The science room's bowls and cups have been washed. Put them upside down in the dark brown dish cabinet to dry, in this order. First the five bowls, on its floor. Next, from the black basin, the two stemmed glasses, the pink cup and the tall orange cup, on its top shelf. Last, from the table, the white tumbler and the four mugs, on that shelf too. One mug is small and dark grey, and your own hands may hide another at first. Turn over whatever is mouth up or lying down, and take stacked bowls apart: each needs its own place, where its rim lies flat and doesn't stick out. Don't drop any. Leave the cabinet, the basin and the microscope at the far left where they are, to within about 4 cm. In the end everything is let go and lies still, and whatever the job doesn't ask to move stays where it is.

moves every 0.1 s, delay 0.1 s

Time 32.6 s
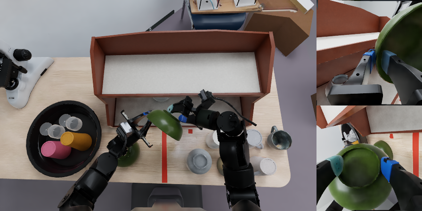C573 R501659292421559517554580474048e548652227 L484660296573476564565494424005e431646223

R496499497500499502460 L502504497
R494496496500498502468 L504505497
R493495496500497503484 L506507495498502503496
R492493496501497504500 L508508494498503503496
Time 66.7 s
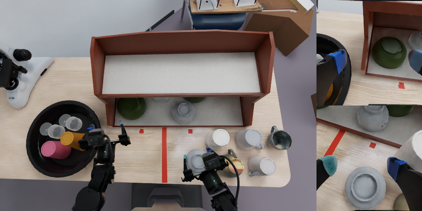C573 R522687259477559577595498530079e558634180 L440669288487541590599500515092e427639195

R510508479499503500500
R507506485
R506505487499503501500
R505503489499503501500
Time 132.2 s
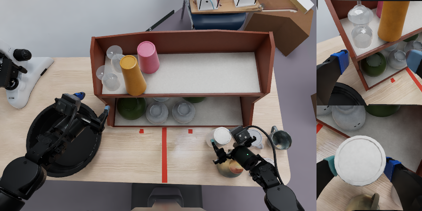C573 R544683275465570563588501548065e577628197 L442639301539550578590500456083e403597216

R502500500
R502500500
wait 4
R499490502
R497479504
R490465509499499501490
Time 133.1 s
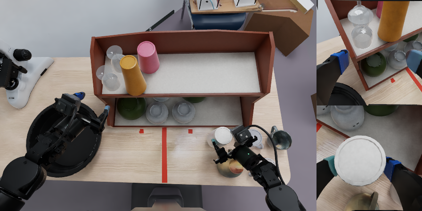C573 R544680276466570562588501547065e579627197 L442639301539550578590500456083e403597216

R486459511498498501490
R483454514500497501490
R482453515501497501490
R481451518502497501490
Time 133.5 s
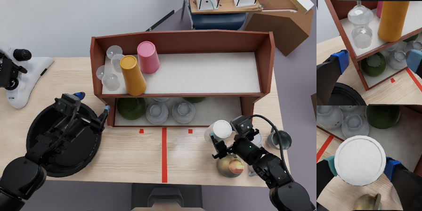C573 R538664280464573558588506548065e582623201 L442639301539550578590500456083e403597216

R481449520504497501490
R482448522505497501490
R481448522505497501490
R482448526507497501490
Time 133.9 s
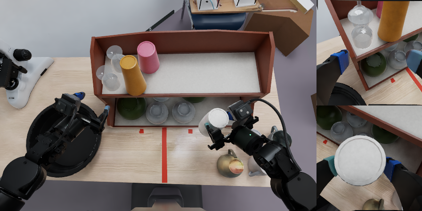C573 R532648286461572557587509549065e583623211 L442639301539550578590500456083e403597216

R482446529509497501490
R480449536508498502490
R478451542508498503490
R476460545508498503490
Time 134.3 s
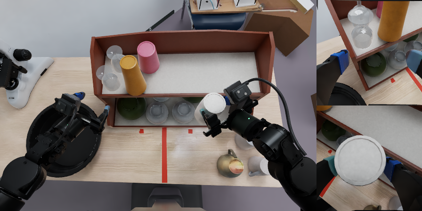C573 R527635295460571558586506551065e581625225 L442639301539550578590500456083e403597216

R475467546508498502490
R477476537507498502490
R480485533505498502490
R481492534503498501490
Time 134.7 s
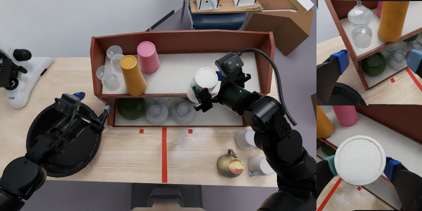C573 R521627311459566563586503552065e573628241 L442639301539550578590500456083e403597216

R482495531
R480496531502499500490
R480498534
R480498531502499499490
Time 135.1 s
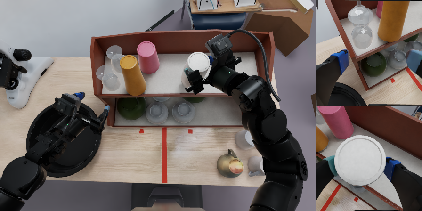C573 R516629324461566564586502551065e565627251 L442639301539550578590500456083e403597216

R480498530501500499490
R479500532500500499490
R480501530499500499490
R481500525499500498490
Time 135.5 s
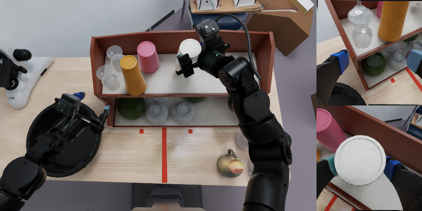C573 R512631336464568563588502548065e557624258 L442639301539550578590500456083e403597216

R483499521499500498490
R485499518
R488498511500499499490
R491502505
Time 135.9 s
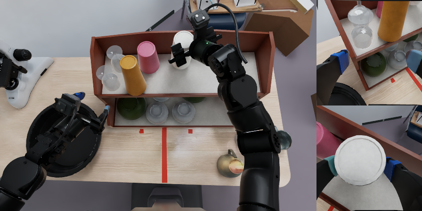C573 R509633343466571562588502547065e551621263 L442639301539550578590500456083e403597216

R493505502
R494507501
R494507500
R494509499
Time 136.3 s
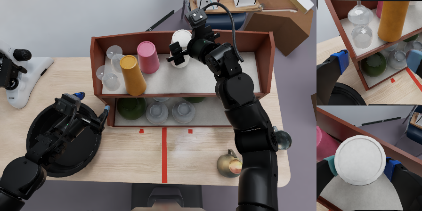C573 R508634344466570563588501547065e549621264 L442639301539550578590500456083e403597216

R495509499
R495509499
R496507499
R495504499500498499525
